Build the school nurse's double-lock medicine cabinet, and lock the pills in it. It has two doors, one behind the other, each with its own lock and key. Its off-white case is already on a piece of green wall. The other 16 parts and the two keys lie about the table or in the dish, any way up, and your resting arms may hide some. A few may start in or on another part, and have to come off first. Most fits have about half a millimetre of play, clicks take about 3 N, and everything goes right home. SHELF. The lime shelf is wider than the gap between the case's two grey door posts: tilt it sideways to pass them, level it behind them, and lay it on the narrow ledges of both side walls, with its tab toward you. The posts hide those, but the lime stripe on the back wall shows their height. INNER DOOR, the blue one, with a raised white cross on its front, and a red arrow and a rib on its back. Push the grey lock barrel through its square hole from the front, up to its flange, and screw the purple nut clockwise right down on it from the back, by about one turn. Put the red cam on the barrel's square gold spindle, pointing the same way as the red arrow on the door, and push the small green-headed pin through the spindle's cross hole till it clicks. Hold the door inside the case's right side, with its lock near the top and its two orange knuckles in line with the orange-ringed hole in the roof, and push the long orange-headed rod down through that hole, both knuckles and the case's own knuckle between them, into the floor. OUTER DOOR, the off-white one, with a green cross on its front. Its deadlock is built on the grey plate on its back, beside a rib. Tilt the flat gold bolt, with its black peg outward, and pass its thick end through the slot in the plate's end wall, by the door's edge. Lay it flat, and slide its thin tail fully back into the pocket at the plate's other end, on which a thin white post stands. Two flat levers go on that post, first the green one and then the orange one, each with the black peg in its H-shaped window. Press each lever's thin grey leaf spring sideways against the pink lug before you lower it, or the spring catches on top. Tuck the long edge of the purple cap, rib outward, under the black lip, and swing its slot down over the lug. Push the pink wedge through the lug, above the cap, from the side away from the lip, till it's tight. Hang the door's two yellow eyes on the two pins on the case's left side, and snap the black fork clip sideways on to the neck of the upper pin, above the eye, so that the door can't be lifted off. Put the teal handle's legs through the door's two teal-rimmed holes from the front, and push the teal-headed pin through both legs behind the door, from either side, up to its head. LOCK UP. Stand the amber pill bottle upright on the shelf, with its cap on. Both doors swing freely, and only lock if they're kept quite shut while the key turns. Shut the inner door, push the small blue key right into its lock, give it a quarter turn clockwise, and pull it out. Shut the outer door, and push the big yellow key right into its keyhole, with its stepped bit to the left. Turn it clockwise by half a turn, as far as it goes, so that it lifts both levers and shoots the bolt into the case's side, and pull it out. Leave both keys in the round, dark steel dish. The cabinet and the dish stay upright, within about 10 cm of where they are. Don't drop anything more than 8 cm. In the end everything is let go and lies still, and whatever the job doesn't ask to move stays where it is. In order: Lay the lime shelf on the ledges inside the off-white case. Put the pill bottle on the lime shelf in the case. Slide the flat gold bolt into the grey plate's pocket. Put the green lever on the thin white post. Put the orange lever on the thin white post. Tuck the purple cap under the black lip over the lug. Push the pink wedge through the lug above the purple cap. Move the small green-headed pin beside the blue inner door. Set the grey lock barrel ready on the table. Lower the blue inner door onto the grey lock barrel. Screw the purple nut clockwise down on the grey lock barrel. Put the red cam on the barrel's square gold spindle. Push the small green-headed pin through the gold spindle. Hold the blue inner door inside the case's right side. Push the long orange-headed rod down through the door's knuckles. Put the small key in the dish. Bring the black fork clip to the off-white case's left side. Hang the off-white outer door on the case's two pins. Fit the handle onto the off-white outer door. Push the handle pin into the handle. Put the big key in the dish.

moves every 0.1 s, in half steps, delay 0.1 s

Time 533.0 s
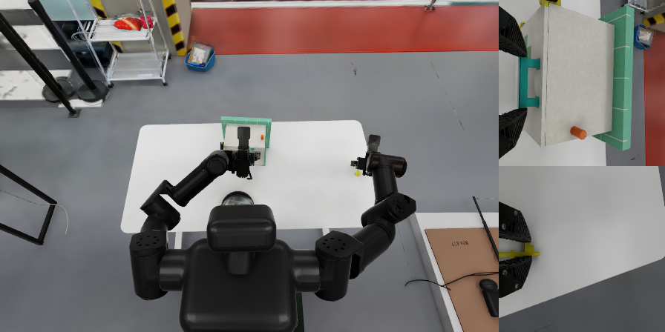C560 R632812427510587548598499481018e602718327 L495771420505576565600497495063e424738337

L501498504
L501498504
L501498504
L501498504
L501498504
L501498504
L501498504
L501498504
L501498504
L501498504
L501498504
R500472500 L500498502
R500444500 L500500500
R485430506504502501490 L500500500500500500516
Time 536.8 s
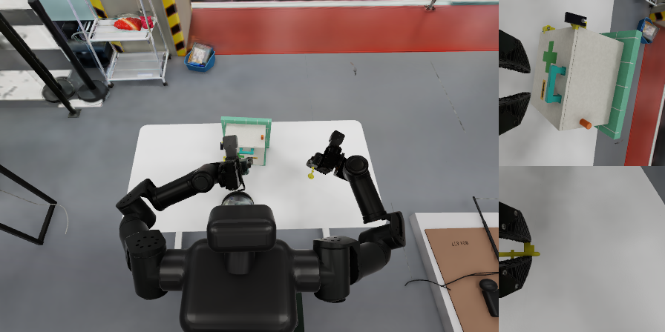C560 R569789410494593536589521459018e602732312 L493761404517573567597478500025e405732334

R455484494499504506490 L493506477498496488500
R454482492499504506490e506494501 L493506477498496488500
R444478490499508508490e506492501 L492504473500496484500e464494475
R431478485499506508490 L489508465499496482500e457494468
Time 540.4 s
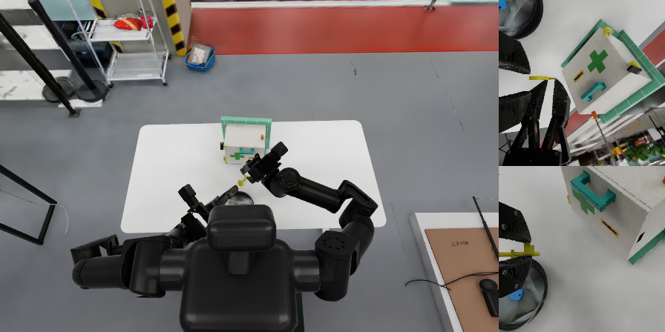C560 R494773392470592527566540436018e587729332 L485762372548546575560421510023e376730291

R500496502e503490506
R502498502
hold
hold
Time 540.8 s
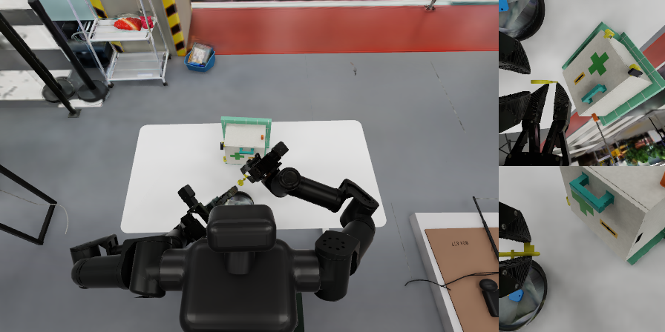C560 R495772392470591528565541436018e587728332 L485762372548546575560421510023e376730291

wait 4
L510510517502500502500
L518516528
L516518526
L511516521
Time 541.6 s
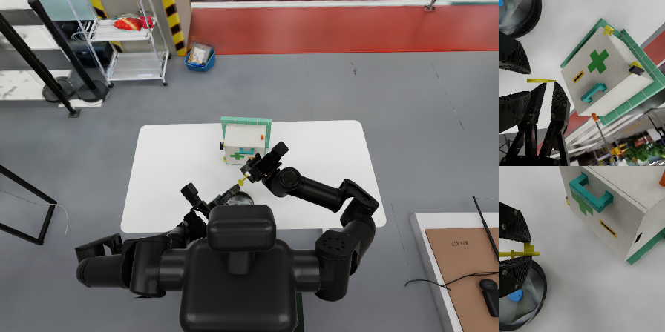C560 R495772392470591528565541436018e587728332 L487764375548545575560421510023e378733293

L509516519500498502500
L508512517
L508510513
L506510511
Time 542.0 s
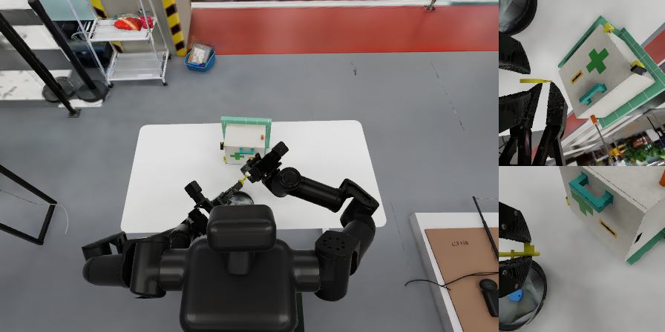C560 R495772392470591528565541436018e587728332 L489766379547545576560421510023e381736295

L506510511
L508510511
L508508511
L505506505500500500477
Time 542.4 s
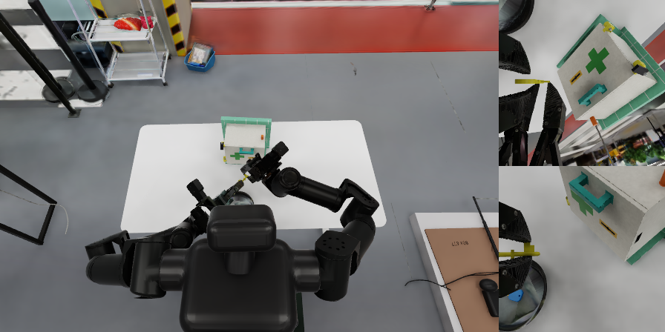C560 R495772392470591528565541436018e587728332 L490768381547545576560421510023e383738296

L500502502500500500477
L500502500500500502485
L502500500500500500495
L502500500500500500495
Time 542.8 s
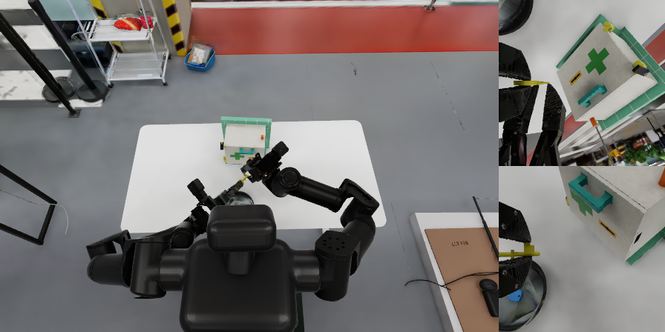C560 R495772392470591528565541436018e588728332 L490768382547546576561421510006e383738296

L502500500500500500495
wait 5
R500500500
R500500500500500500514
R500500500500500500511e505486507
R500500500500500500509e505486507
R505498505
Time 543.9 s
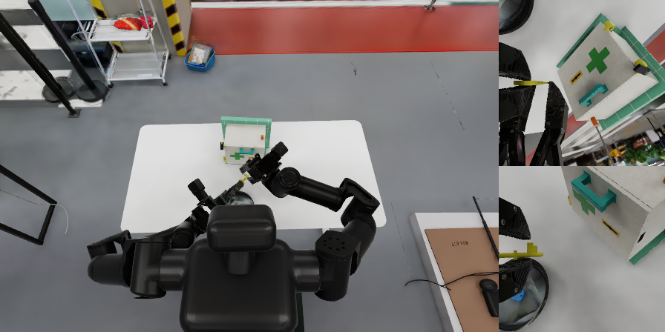C560 R494773392470591527565540436026e588727333 L491768382547546576561421510006e384739296

R503500504
hold
hold
hold
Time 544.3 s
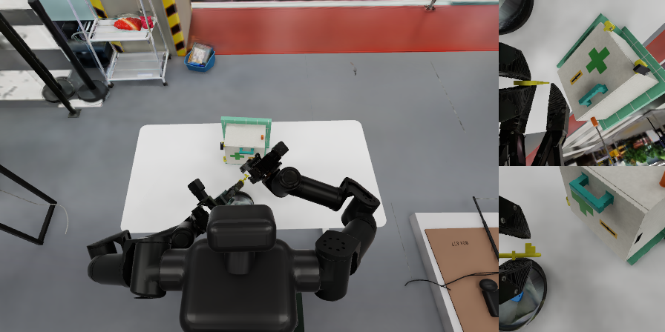C560 R495772392470591528565541436028e588727333 L491768382547546576561421510006e384739296

hold
R507480493
R512460486
R516436482
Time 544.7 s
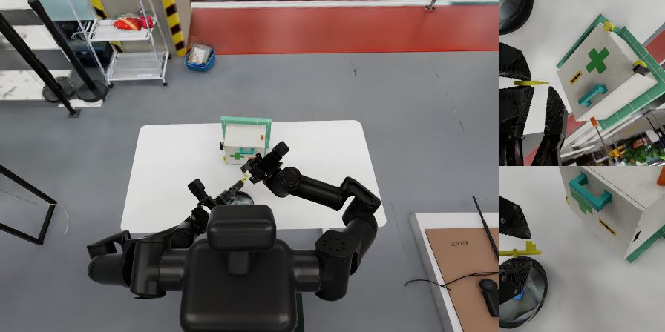C560 R496770391471592527565540435028e589725333 L491768382547546576561421510006e384739296

R519426479e530450510
R511452488e522458511
R502482500
R497502496
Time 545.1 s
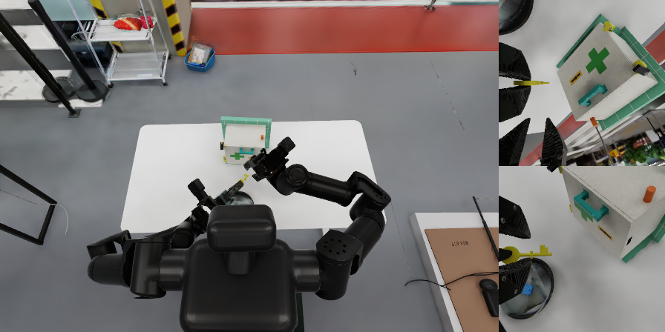C560 R499760389470591528565541436028e593719334 L491768382547546576561421510006e384739296

hold
hold
R510488499497498496500 L506512513505492489495
R522476499495498495500 L512522525511482480495
R529470504495500495500 L515540522509478479495
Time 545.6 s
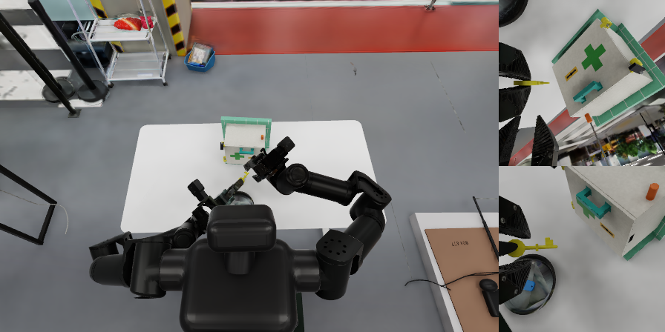C560 R500759388472592526566538436028e594717335 L491768384546540580556417509006e387742295

R531470504495502495500e519448509 L517540522507478479495
R531470504495502495500e522440511 L515538524509478479495
R531468504497500492500 L516536526509478477495
R528472500495500493500 L515540524509476477495
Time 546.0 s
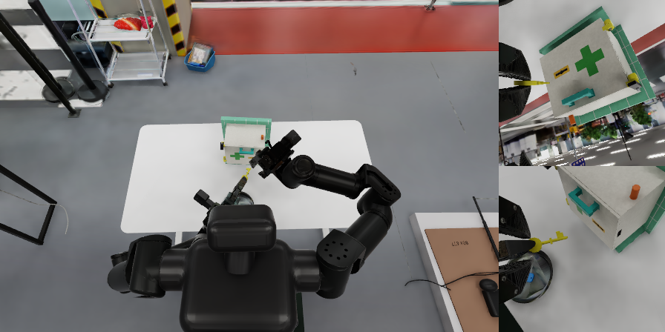C560 R506753388475594522567533434028e597709336 L495773390538525589539408510006e400752289

R529472502495500493500 L516536526509476479495
R531472504495500495500e514456502 L516538526509478479495
R529470504495500495500e516452500 L514536528509478479495
R529472506497502492500 L512536525507478481495
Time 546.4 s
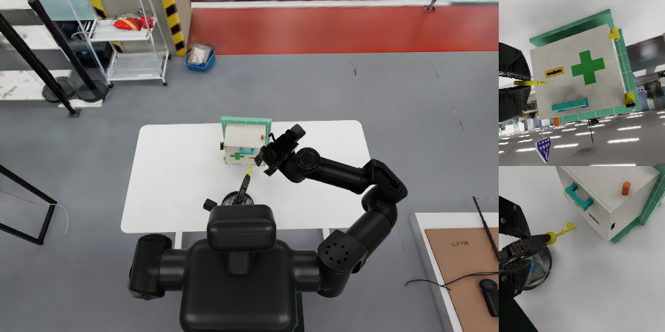C560 R511747387479596518569527433028e599703337 L498779396526511596520402506006e418760285

R522478501497500494500 L511530521506482483495
R518484501 L506526517504486487495
R512490502 L501516510503492494495
R510492501498500498500e504478499 L503512508501494496495
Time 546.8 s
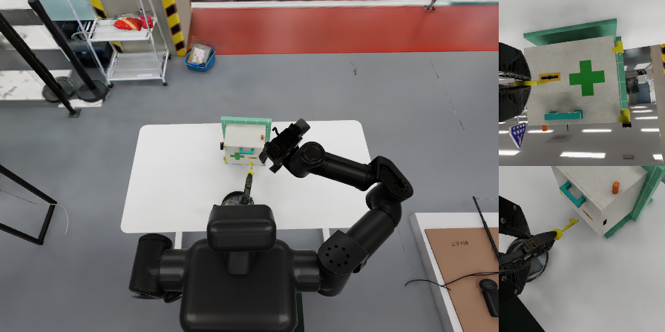C560 R516743388482597516570524432028e600698337 L500783400515504599508400503006e432763284

R510490501e504474501 L503512510503492494495
R513488504499502496500 L506512511503492492495e531500518
R512490502 L503516510503492492495e525500523
R510490501497500496500 L510508511505492493495
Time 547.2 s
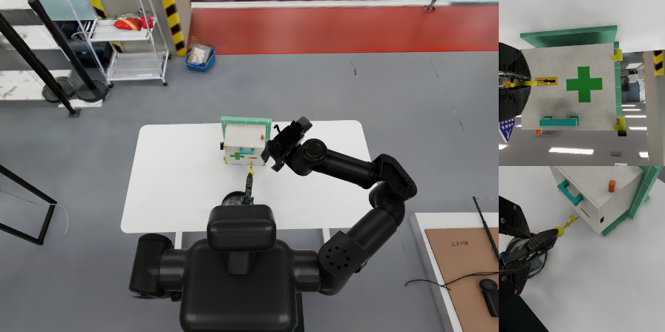C560 R518741388484598515570522432028e601695336 L500786402510501600502400501006e437763285

R510492501 L511508509503494494495
R506496501 L503506506
L498504502e499500510
Le497500508
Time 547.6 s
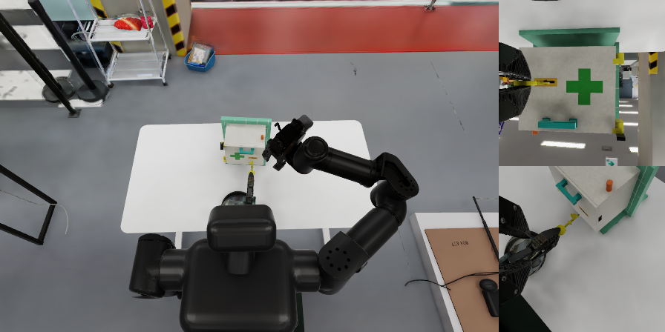C560 R519740388485598514570521432028e601693336 L501787403506499600499400499006e442763286

L504498501
hold
hold
hold
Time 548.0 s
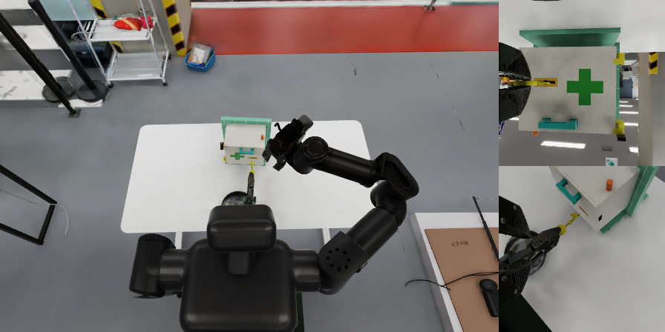C560 R519740388485598514570520432028e601693336 L502787403506499600499400499006e442763287

hold
L499500506
L500500512
L500500516
L502500516498498500495
L501500510e498498529
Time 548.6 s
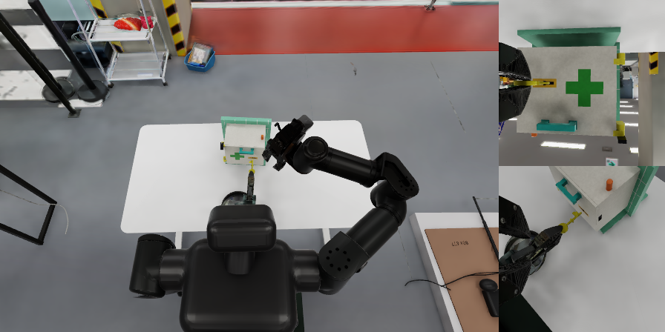C560 R519740388485598514570520432028e601693336 L502787405506499600499400499006e442763289

L501498504e493498523
L504494501
L504498499
hold
